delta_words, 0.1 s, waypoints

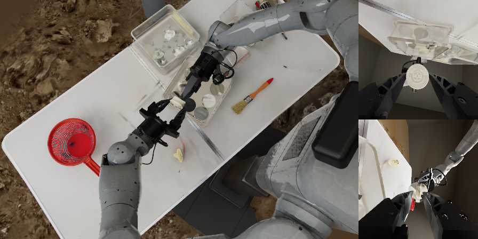R 10 903 290, -55 8 -83, -8 -100 -5, 25. L -9 903 264, 60 32 74, -80 17 58, 50. Camera 1060, 0 97 23, 100 0 0

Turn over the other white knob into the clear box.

R left 6 near 6 tipaway 0 open 1 L right 0 tipaway 0 close 13
